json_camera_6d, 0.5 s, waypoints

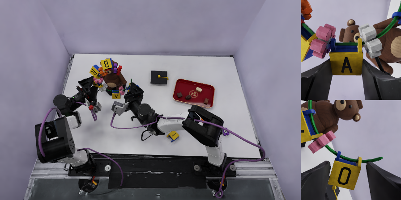R -101 -53 908, -58 -73 37, 34 -63 -70, 56. L -273 -88 901, 74 -61 29, 19 60 78, 43. Camera 949, 0 -52 -86
{"right": {"position": [-0.101, -0.053, 0.908], "rotation": [-0.739, 0.286, -0.610, 0.337, -0.627, -0.703], "gripper": 0.056}, "left": {"position": [-0.273, -0.088, 0.901], "rotation": [0.646, 0.520, -0.559, 0.191, 0.598, 0.778], "gripper": 0.043}}

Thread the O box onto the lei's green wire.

{"right": {"position": [-0.077, -0.060, 0.912], "rotation": [-0.772, 0.209, -0.601, 0.388, -0.593, -0.705], "gripper": 0.056}, "left": {"position": [-0.273, -0.088, 0.901], "rotation": [0.647, 0.519, -0.558, 0.192, 0.598, 0.778], "gripper": 0.000}}
